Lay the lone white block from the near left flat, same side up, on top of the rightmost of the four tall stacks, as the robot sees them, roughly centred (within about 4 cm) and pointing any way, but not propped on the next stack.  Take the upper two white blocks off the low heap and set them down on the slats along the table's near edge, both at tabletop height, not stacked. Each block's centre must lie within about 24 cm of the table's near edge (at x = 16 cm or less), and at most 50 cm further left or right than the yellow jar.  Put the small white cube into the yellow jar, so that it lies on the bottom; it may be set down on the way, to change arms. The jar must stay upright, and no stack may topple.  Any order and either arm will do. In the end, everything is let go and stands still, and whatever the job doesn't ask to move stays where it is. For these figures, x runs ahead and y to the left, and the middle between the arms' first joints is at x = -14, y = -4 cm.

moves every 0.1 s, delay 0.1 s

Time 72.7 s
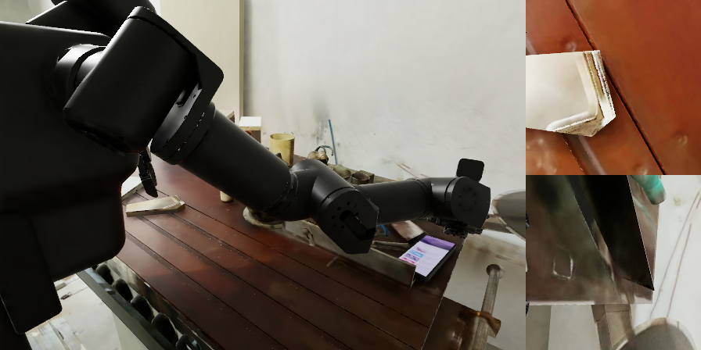C523 R629615428544556570585499447056e522552357 L416609460520598507533500406085e332521467

R502509497500499501495
R500504501500501500500
R500502501
hold
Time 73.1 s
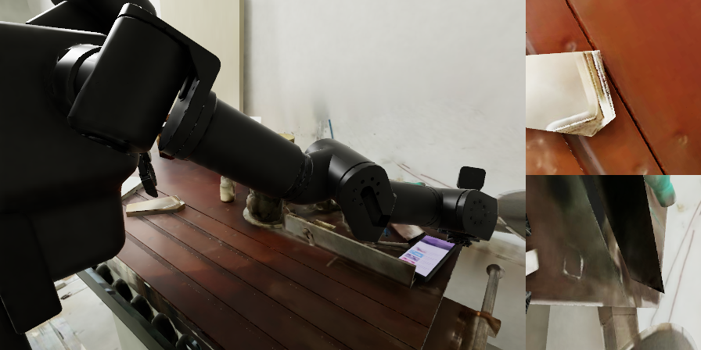C523 R630618427543556571586499448047e527544356 L416609460520598507533500406085e332521467

hold
hold
R499500501500500500460
R499500501500500500460
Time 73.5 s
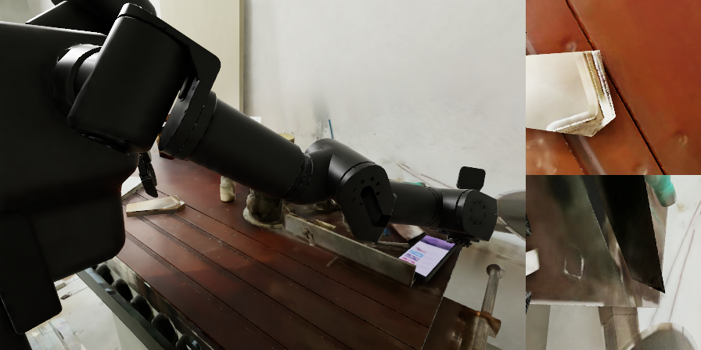C523 R630618427544556571585499448043e527544356 L416609460520598507533500406085e332521467

R500500501500500500468
R500500500500500500486
R500500500500500500488
R500500500500500500488
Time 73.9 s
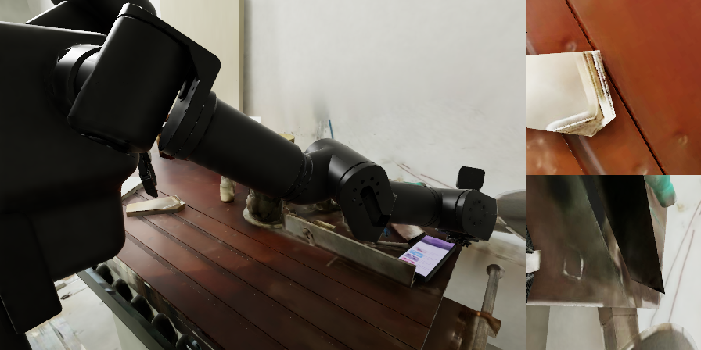C523 R630618427544556571585499448019e527544356 L416609460520598507533500406085e332521467

R500500500500500500488
R500495500500499500490
R499494499
R500489498
R499493497e482531498
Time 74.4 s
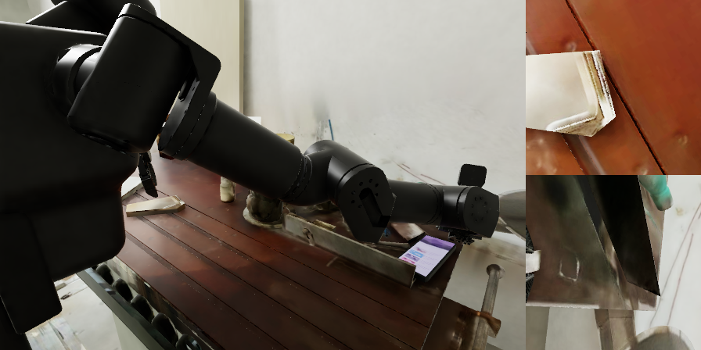C523 R630616427542556571586500449019e526546356 L416609460520598507533500406085e332521467

R496495498
R496493497
R498486498
R498488498
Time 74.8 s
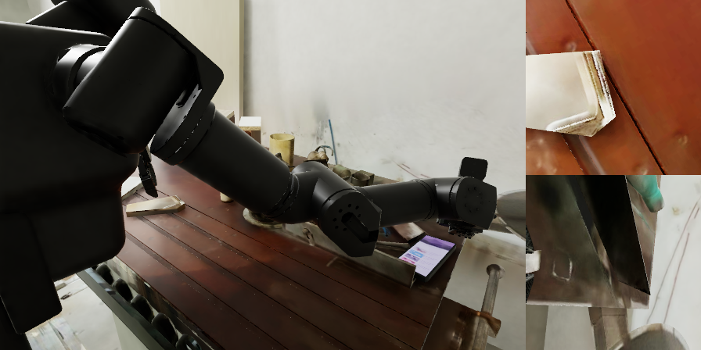C523 R629612426543556571586499449019e521554356 L416609460520598507533500406085e332521467

R499494498
hold
R499502499
hold
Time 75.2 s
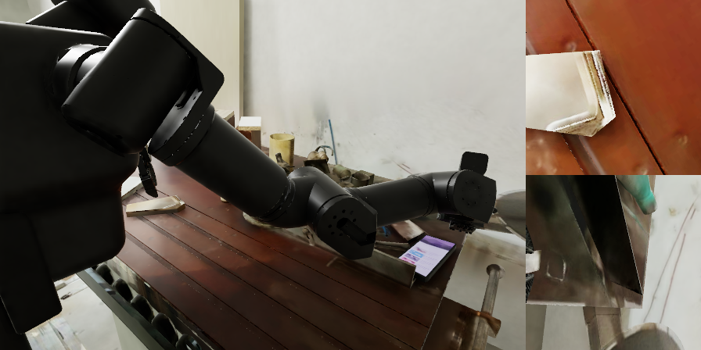C523 R628609426543556571586499449019e520556355 L416609460520598507533500406085e332521467

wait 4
R500500498e498503499
R498499493501500499490e496507494
R496498487502498499490e494513488
R492500481501496498490e493516481
R490497475501495497490e491519475
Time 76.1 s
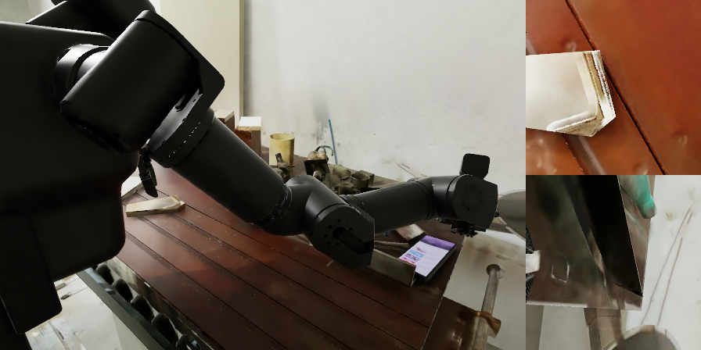C523 R627609424542554573587499450019e519559354 L416609460520598507533500406085e332521467

R483495472501492496490e488521469
R475494470501490496490e485522464
R467492470500488496490e483521459
R456491473499485496490e481519456
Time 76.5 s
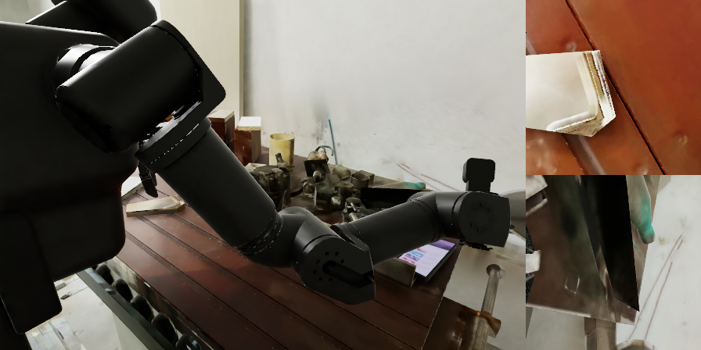C523 R618604414534549580593497463019e513568340 L416609460520598507533500406085e332521467

R445490477498481496490e479516453
R433491480497479496490e478512451
R424491482496477497490e477508450
R414494484496475498490e477504452
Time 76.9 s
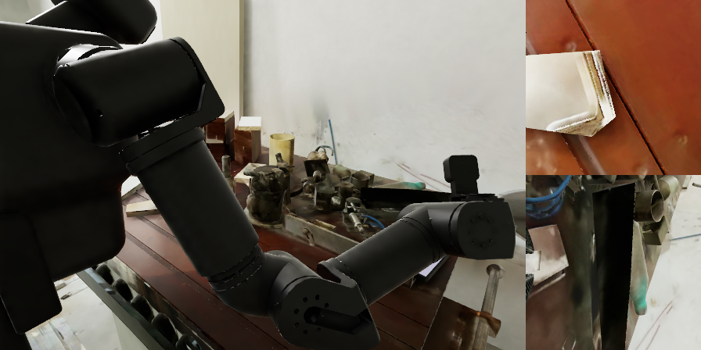C523 R594598407513548587599492490018e505573323 L416609460520598507533500406085e332521467

R410496484495474499490e478499454
R407498483494474501490e480495457
R409497483495475502490e482493461
R414498482495476503490e484491466
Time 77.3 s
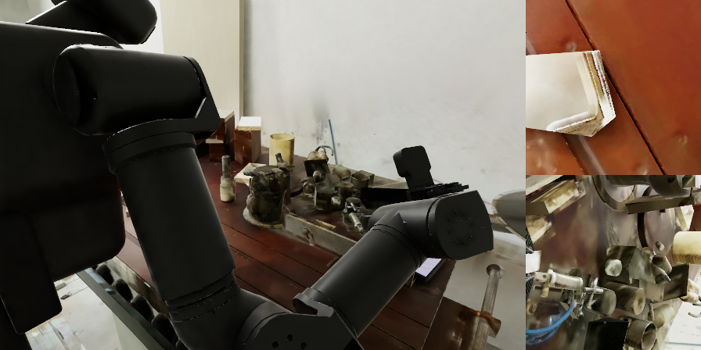C523 R557595402481553583596492527018e497573306 L416609460520598507533500406085e332521467

R424499481495479503490e487490471
R437498483496483503490e490491476
R452498486497487502490e492493483
R472499491498492501490e496495490
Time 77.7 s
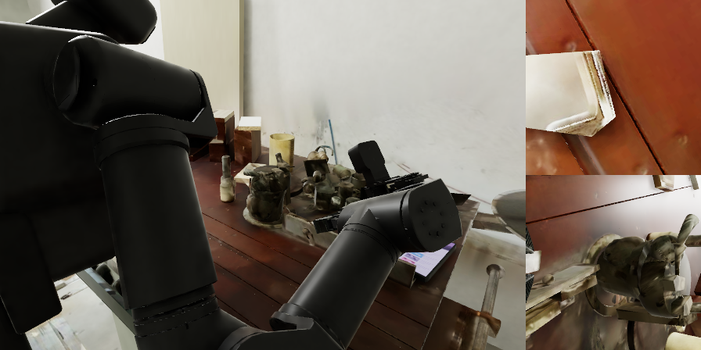C523 R528593396457555572585498552018e492570295 L416609460520598507533500406085e332521467

R489500496499497501490e499497496
R498500499
hold
hold
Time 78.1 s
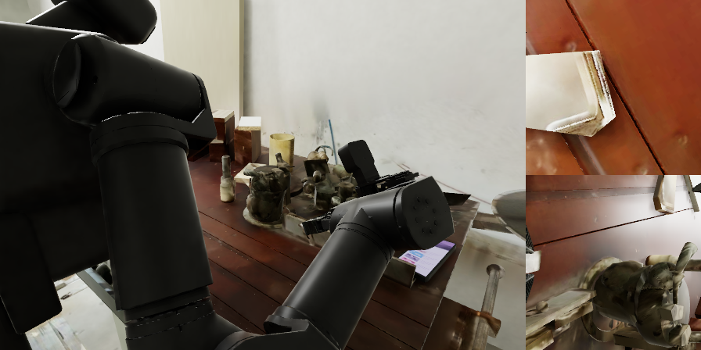C523 R523593394453556569583500556018e491569293 L416609460520598507533500406085e332521467

hold
R495504504e499502502
R482516513499497501490e495507507
R463530525498495502490e489514514
R445537537498492502490e484520521
R429535545499490502490e481522526
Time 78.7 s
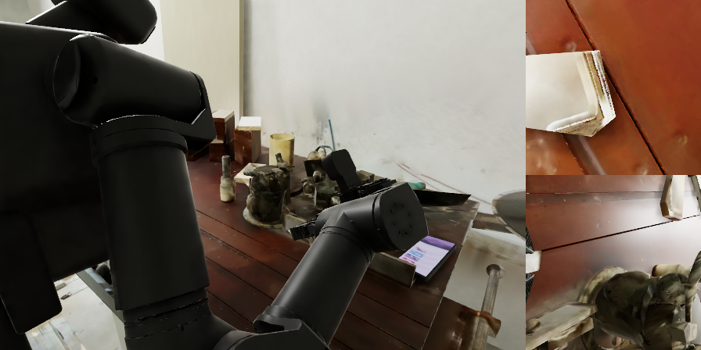C523 R514602400450557565580502560018e488573297 L416609460520598507533500406085e332521467

R420528549501488502490e479522529
R417519547503488501490e479520530
R423510543504489500490e480516527
R436502534504490499490e484512523
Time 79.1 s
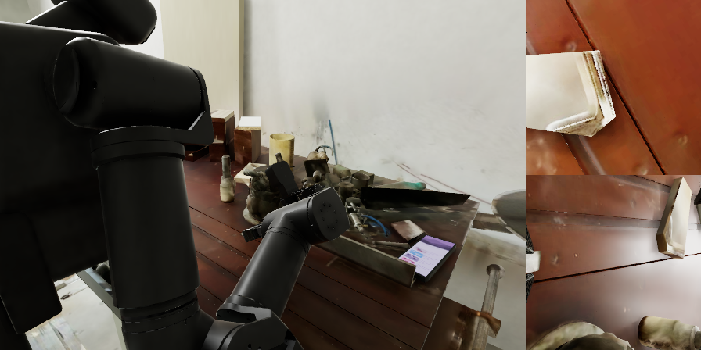C523 R485614418441557557571503571018e481580307 L416609460520598507533500406085e332521467

R459498522503493499490e491507515
R483497510502497500490e496503507
R497498503
hold
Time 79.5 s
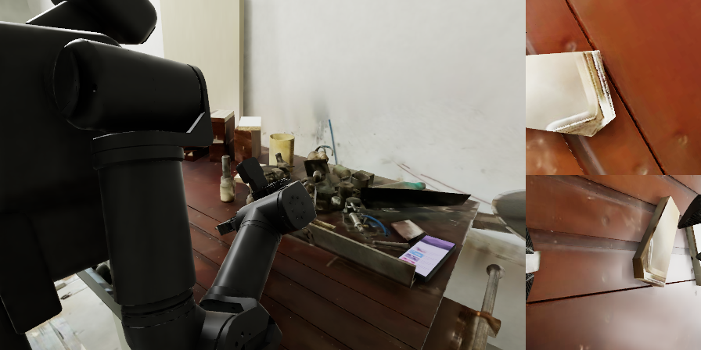C523 R471614425437556554565500576018e477583312 L416609460520598507533500406085e332521467

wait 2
R500502501
R500505501
R500507501
R500506500
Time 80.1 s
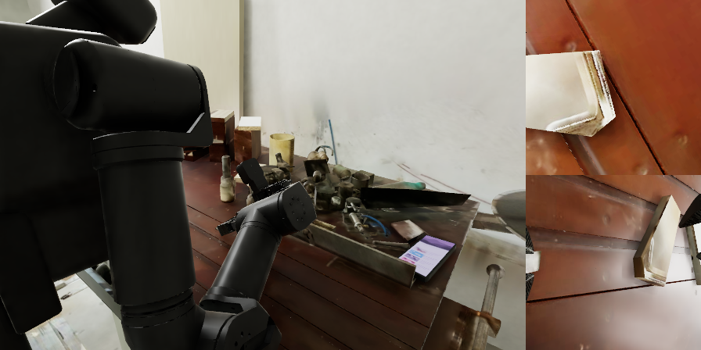C523 R471615425437556554565499576018e477583312 L416609460520598507533500406085e332521467

R499505500e507497495
R499505500e508497495
R500507498
R499506499
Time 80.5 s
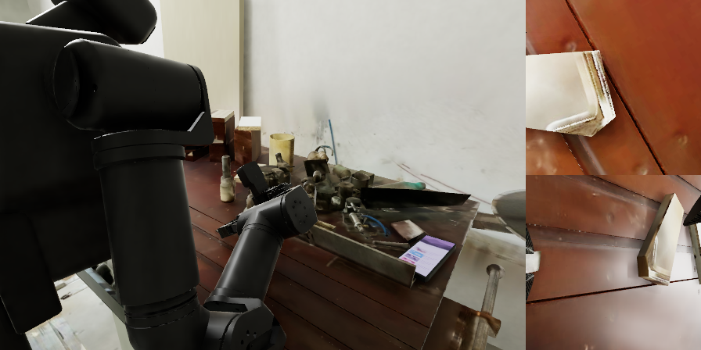C523 R471616425437556554565500576018e478582311 L416609460520598507533500406085e332521467

R499505500
R499503499500500500520
R499501499500500500520
R499501499500500500517
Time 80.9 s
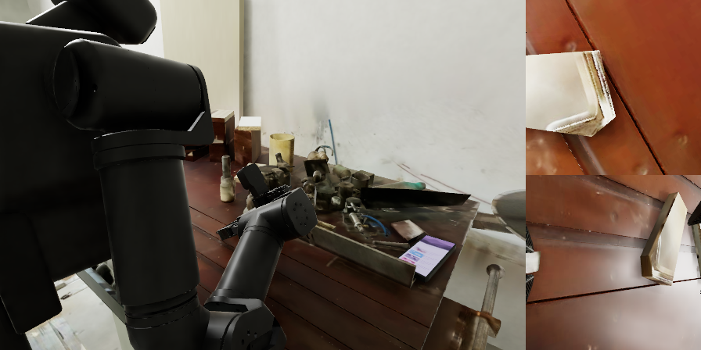C523 R471618426437556554565499576025e479582311 L416609460520598507533500406085e332521467

R499501500500500500507
hold
hold
hold
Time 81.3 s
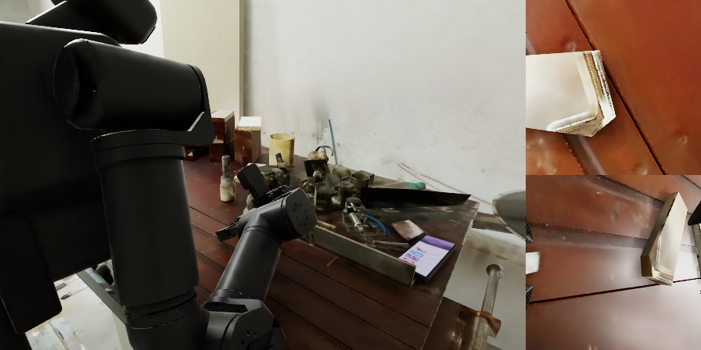C523 R471618426437556555565499576036e478582311 L416609460520598507533500406085e332521467

hold
R500494499
R500488499
R500490500
R501496501
R502499501e505499499
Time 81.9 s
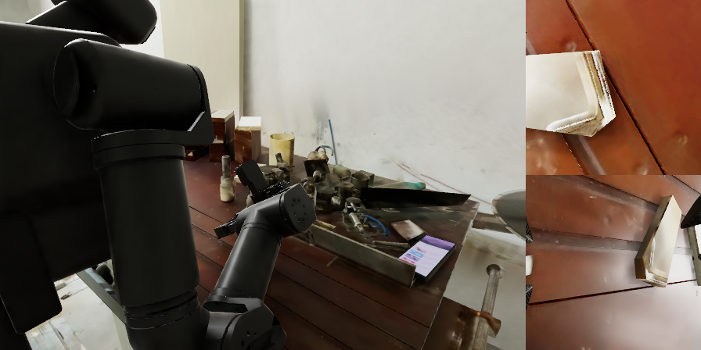C523 R470615425437556554565500576036e479582311 L416609460520598507533500406085e332521467

R502499501e505499499
hold
hold
hold
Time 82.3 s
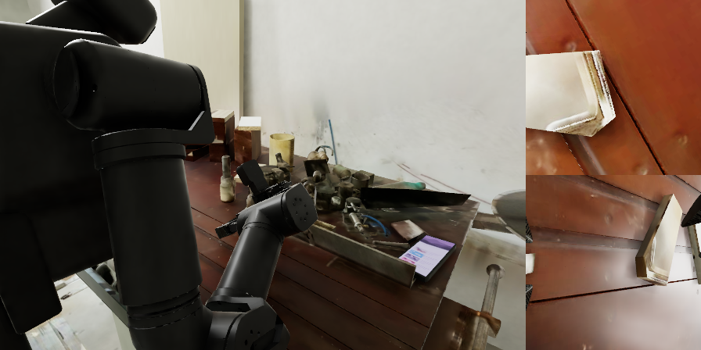C523 R471615425437556554565499576036e480581310 L416609460520598507533500406085e332521467

R510498493498501499500e505497496
R537495475493504494500e516490485
R567487454487508489500e529480473
R581475441485510485500e537471466
R575464441486510484500e538466466
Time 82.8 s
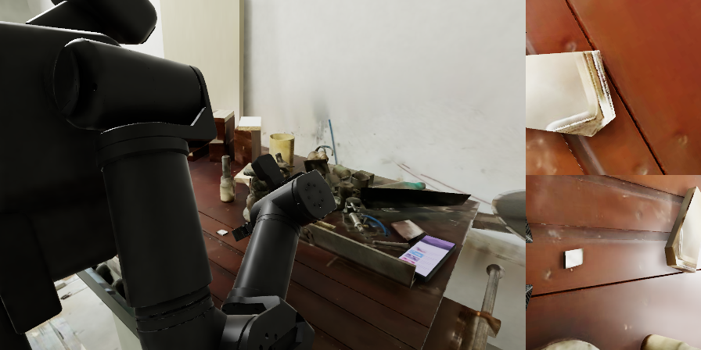C523 R488611413446568551570503571036e487577305 L416609460520598507533500406085e332521467

R557462451489508485500e533467472
R534472469493504490500e522476482
R514488487497502495500e510488492
R503498496
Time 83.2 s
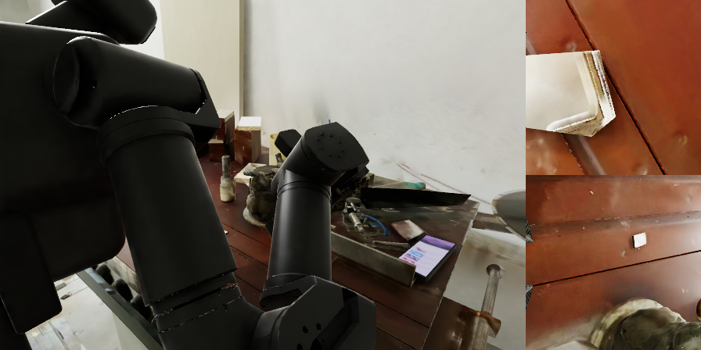C523 R507599397463581545577500564036e498567295 L416609460520598507533500406085e332521467

hold
hold
hold
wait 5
L512501493500504497500
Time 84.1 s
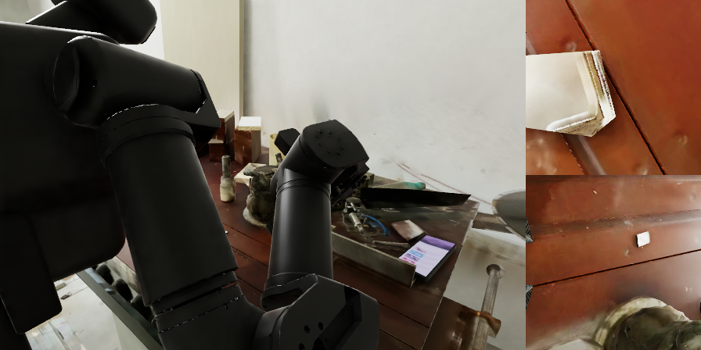C523 R507599396464582545577499563036e498566294 L416609460520598507533500406085e332521467

L524501485500508494500
L530502479500510492500
L530502479500510492500
L529503477499510492500
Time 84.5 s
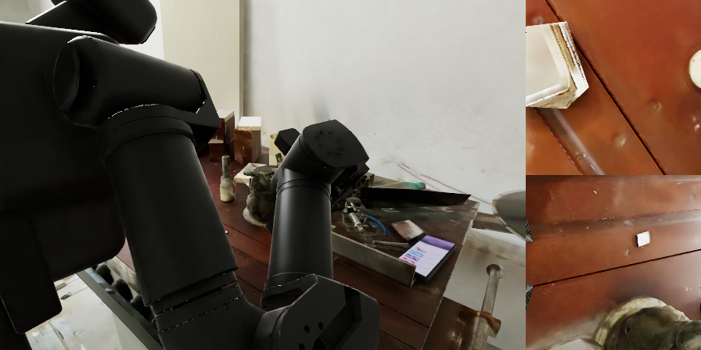C523 R507599396464582545577499563036e498566294 L426610456529595506523499403085e335524469

L529503477499510492500
L528503478499510492500
L528503478499510492500
L528503478499510493500
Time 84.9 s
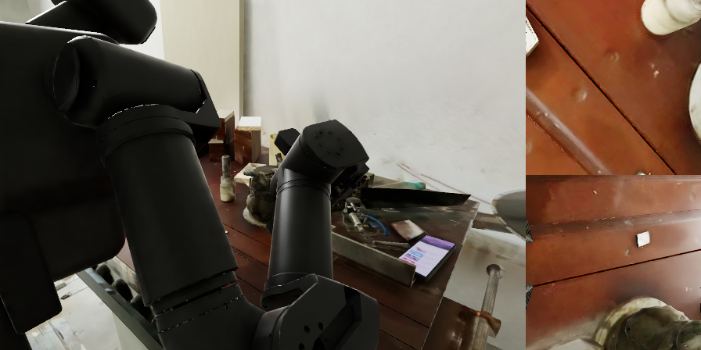C523 R507599396464582545577499563036e498566294 L438610448541591501509497400085e340529471

L528503477499510493500
L529503478500510492500
L528503478500510492500
L528503476499510492500
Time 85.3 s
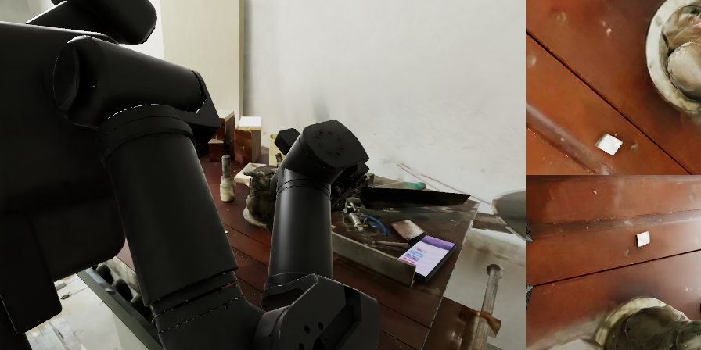C523 R507599396464582545577500563036e498566294 L450611440551586495495497400085e346534473

L528503477499510492500
L515503486499506496500
L513503488499505497500
L517503489500506496500
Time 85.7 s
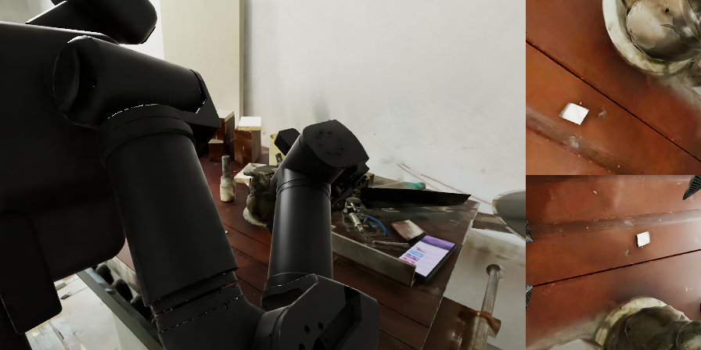C523 R507599396464582545577500563036e498566294 L459612434558581488483498402085e351539473

L517503486499506496500
L509502491499503498500
L507502493500503498500
L509502494500503497500
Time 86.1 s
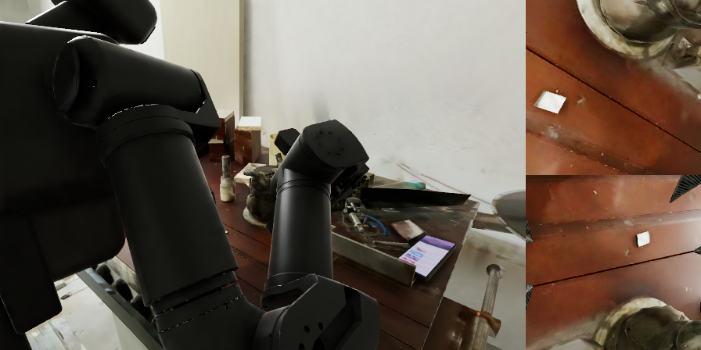C523 R507599396464582545577500563036e498566294 L465612430561578484476499403085e354541473

L508502493499503498500
L506503494500502499500
L506502495500502499500
L505501495500502499500
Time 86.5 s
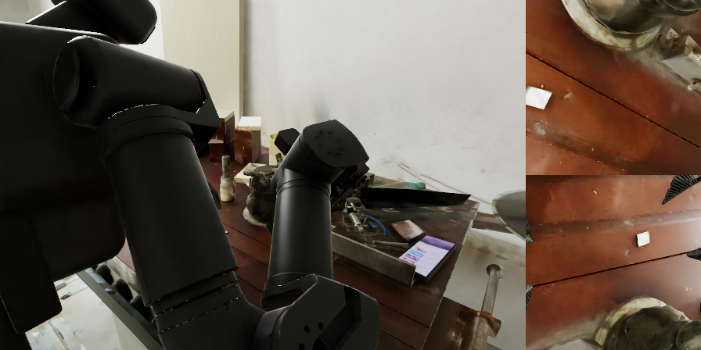C523 R507599396464582545577500563036e498566294 L468612428563576482473500404085e356543473

L505501497500502499500
L505501496
L505501497500501498500
L503501498
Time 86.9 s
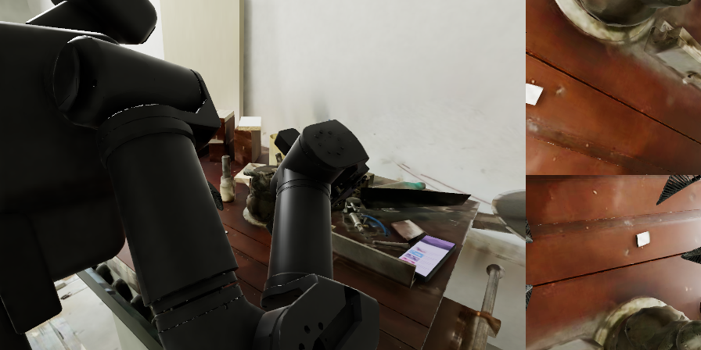C523 R507599396464582545577500563036e498566294 L470612426564574481470500404085e358544473

L499502498
L499502499
hold
hold
L500508498500500501462
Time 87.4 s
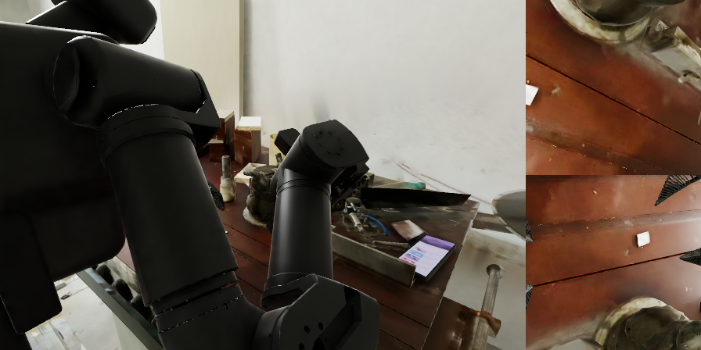C523 R507599396464582545577500563036e498566294 L471612426565574480470501405085e358544473

L501515498500499501462
L500517497499499500467
L499515498499500500484
L498510499500500501460
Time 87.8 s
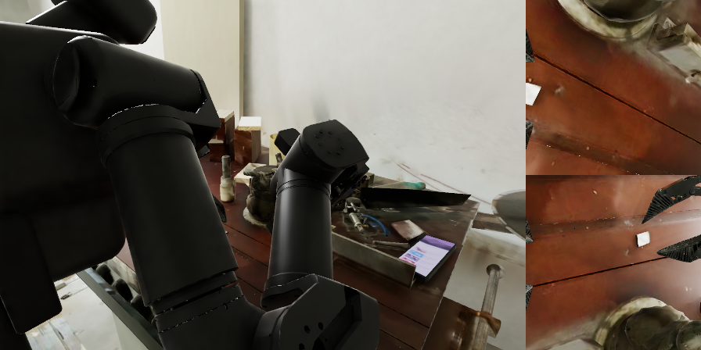C523 R507599396464582545577499563036e498566294 L471617426565574481471501404049e358546472

L499504500500500501460
L500501499500500500467
L500501501500500500485
L499501501500500500489
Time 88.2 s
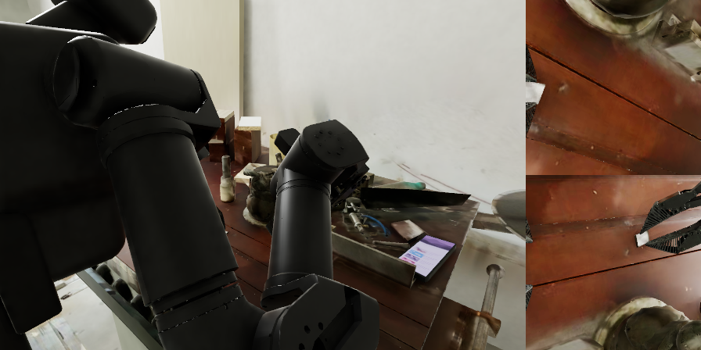C523 R507599396464582545577499563036e498566294 L471618425565574480471500404018e358547472

L499501500500500501489
L499501500500500501489
L499494500
L499487500
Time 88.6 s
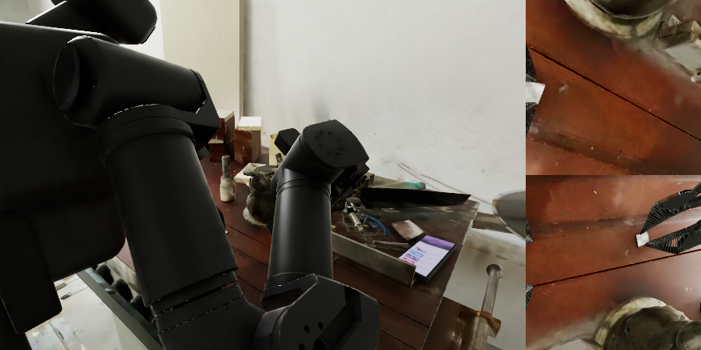C523 R507599396464582545577499563036e498566294 L471618425564574480471500404018e358546472

L502475501
L505465502
L505475503
L505488504
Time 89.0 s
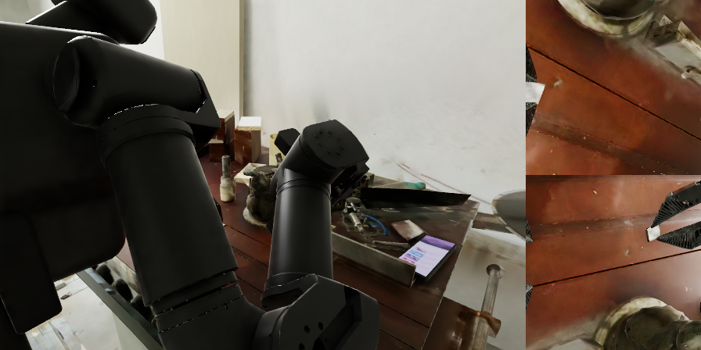C523 R507599396464582545577499563036e498566294 L470611425563575480471499404018e359544474

L502496502
L502496501
L502497501
L502497501
L502497500
L501498500
hold
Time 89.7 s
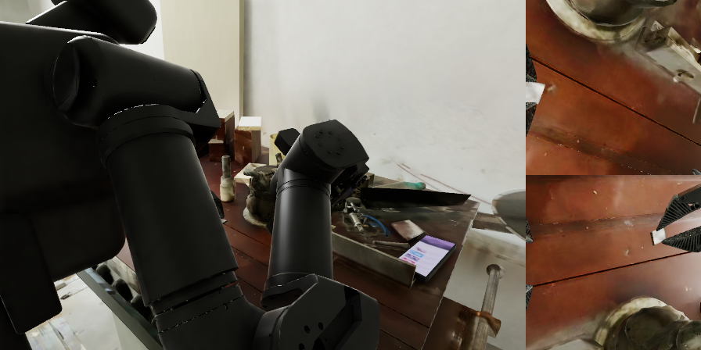C523 R507599396464582545577499563036e498566294 L471609425564574480471500404018e359543474

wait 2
L499488509500498499490
L498477518500496499490
L499471525501495499490
L498472525501495499490
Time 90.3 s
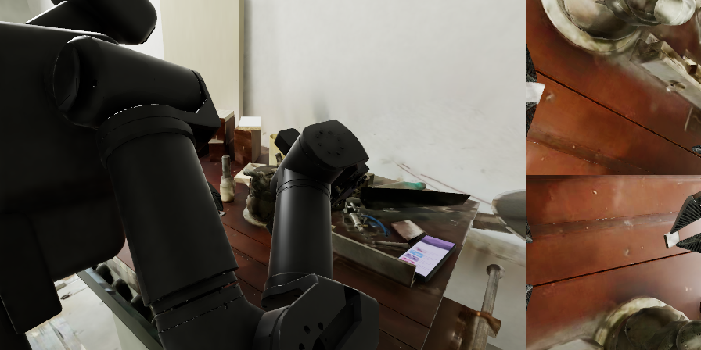C523 R507599396464582545577499563036e498566294 L470605428565574481473499404018e357540475

L498472526501495499490
L498472525501495499490
L498471525502495499490
L498471525501495500490
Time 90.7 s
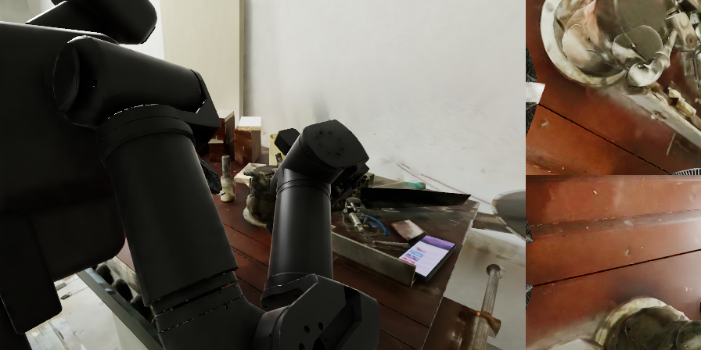C523 R507599396464582545577499563036e498566294 L469593438566574486481499402018e352532476

L498471525501495500490
L499472528502494499490
L500473528501494499490
L501474529501493499490
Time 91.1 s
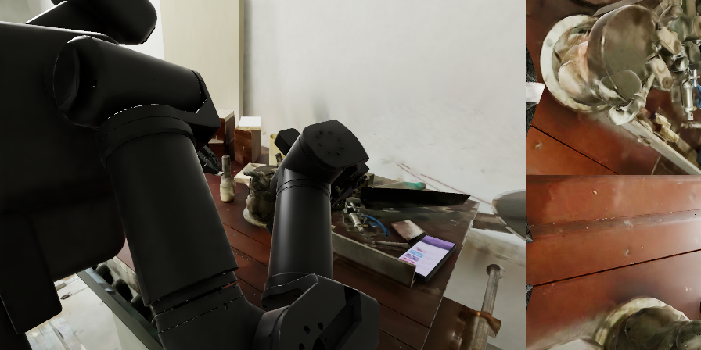C523 R507599396464582545577499563036e498566294 L467582447567574491487500401018e349526476

L503475531501493499490
L503477531501493499490
L506480533501492499490
L507482533501492499490
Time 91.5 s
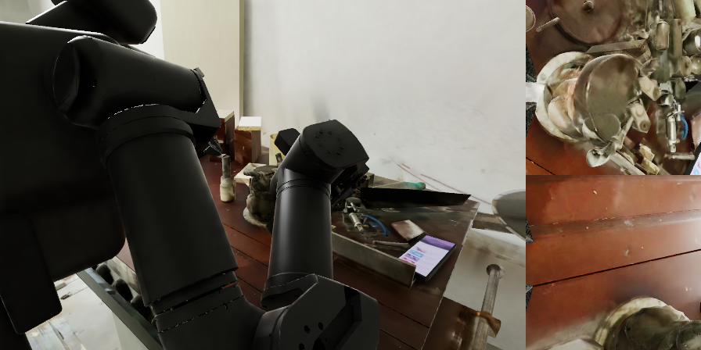C523 R507599396464582545577499563036e498566294 L468572459568573499497501400018e348522476

L510485533500492500490
L512487533500491500490
L514490533500491499490
L513493532500492499490
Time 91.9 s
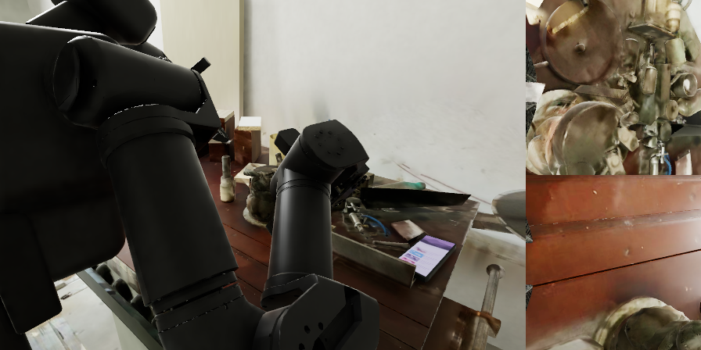C523 R507599396464582545577499563036e498566294 L472566472569572507509501400018e352521478

L514497532500492500490
L515499532500491500490
L516501531499491500490
L517502531499491500490
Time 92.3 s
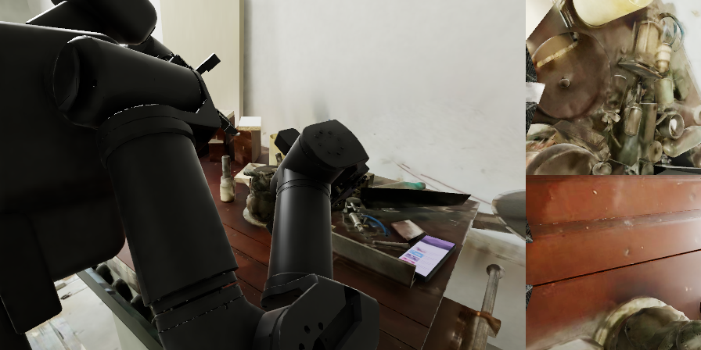C523 R507599396464582545577499563036e498566294 L478564484568572515520502402018e356521479

L518504531500491500490
L519505530500492499490
L519507529500492500490
L518508529500491500490
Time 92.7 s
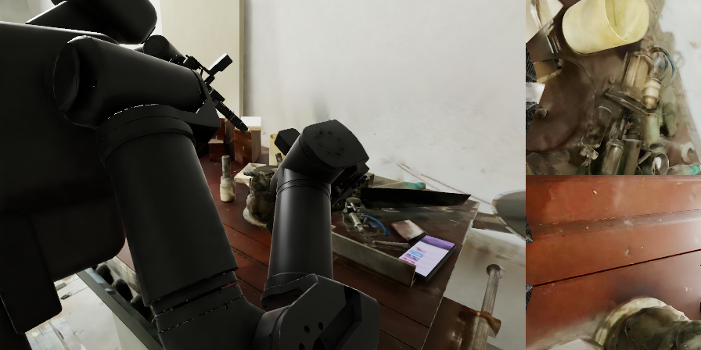C523 R507599396464582545577499563036e498566294 L486565498566571524533502406018e365523481

L519508528500491500490
L519509529499491500490
L519509529499492500490
L519508529500492500490
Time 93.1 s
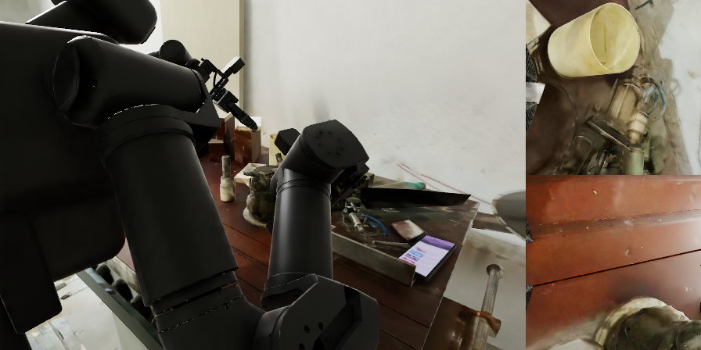C523 R507599396464582545577499563036e498566294 L493568510563570532544501410018e374524482

L519508528500492500490
L519509528500491500490
L519509529500491500490
L519509529500492500490
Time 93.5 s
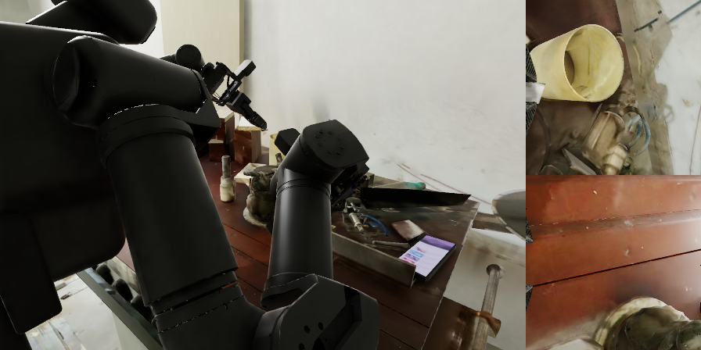C523 R507599396464582545577499563036e498566294 L501570521559570540555501416018e385525481

L517508527500492500490
L514507522500493500490
L512506517500495500490
L506504510500497500490
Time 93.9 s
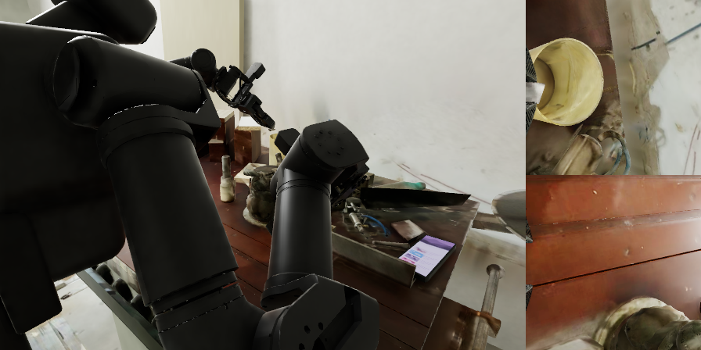C523 R507599396464582545577499563036e498566294 L508573531556569546563501422018e394524480

L505504509500497500490
L505504510
L506504508500498500490
L504503508500497500490
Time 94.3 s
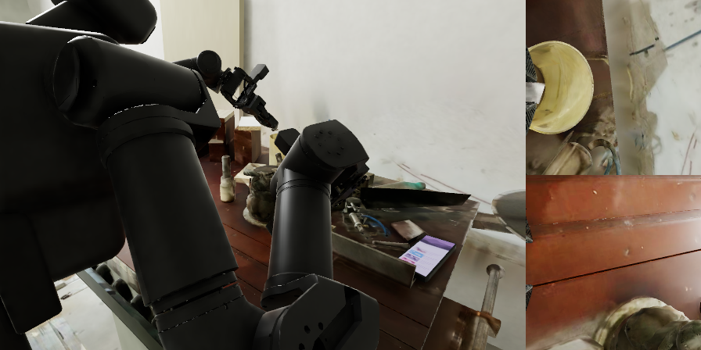C523 R507599396464582545577499563036e498566294 L510574535555569548566500425018e399524479

L504503506
L503503505500498501490
L503502505
L503503504
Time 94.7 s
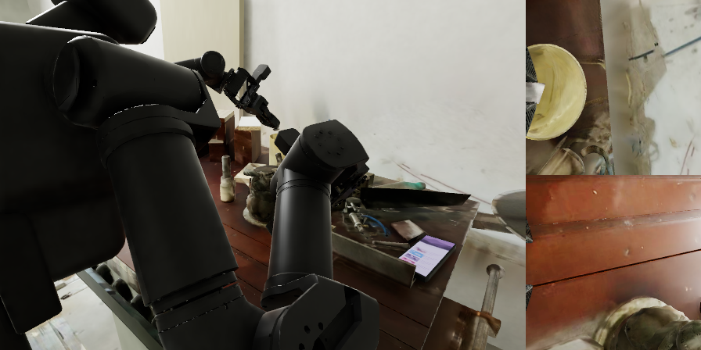C523 R507599396464582545577499563036e498566294 L512574537553569549568500426018e402523478

L502502505500498500490
L501502503
L501502501
L500502500
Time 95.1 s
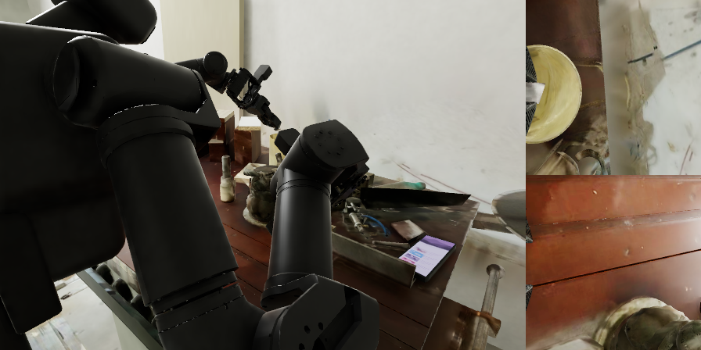C523 R507599396464582545577499563036e498566294 L513574539552569550569500428018e404523477

hold
hold
L507509506
L514517512
L513521512
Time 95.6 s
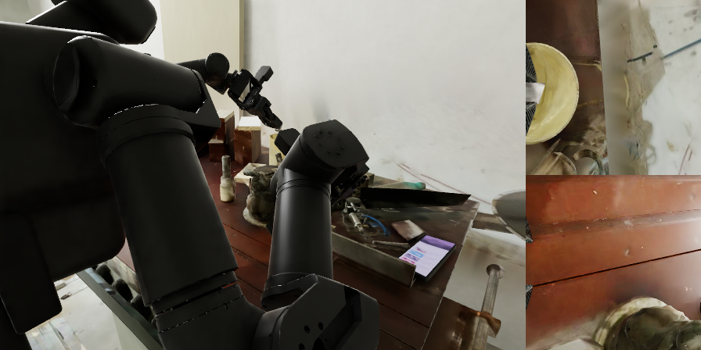C523 R507599396464582545577499563036e498566294 L515576540553569550569499427018e407523476

L510520512
L507520510
L505520507
L501516504
